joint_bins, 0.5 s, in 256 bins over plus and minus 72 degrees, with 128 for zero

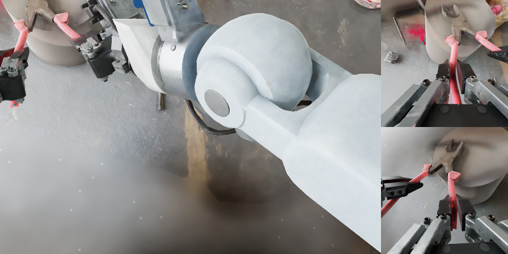R joints -17 76 -53 69 62 -28 -3, 482 185 168, 23 65 -72, 81 -54 -23, 10. L joints 54 -34 25 -104 -83 -2 -40, 448 252 165, 69 -2 -72, 18 -96 20, 11. Camera 286 73 689, 21 -12 -97, 20 -97 16

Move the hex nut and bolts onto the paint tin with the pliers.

138 130 117 116 128 135 107 0 128 136 129 131 129 131 147 0
